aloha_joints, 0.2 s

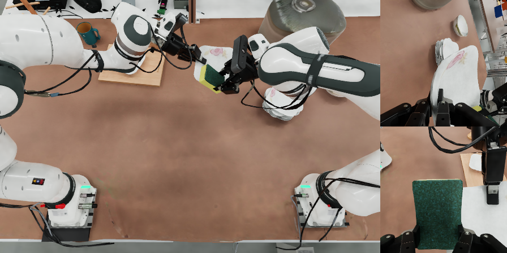R joints 35 -17 10 -142 62 150 -83, 354 -84 323, 11 68 -72, 99 -16 -1, 54. L joints -6 22 -38 -108 -59 141 30, 468 -33 292, -14 -82 -56, -36 -49 80, 10. Camera -92 7 1032, 36 1 -93, 0 -100 -1
[-0.107, 0.391, -0.670, -1.887, -1.025, 2.462, 0.521, 0.12, 0.618, -0.288, 0.180, -2.484, 1.083, 2.617, -1.449, 0.61]

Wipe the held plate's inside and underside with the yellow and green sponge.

[-0.105, 0.389, -0.673, -1.888, -1.027, 2.461, 0.521, 0.00, 0.634, -0.216, 0.178, -2.444, 1.149, 2.659, -1.523, 0.15]
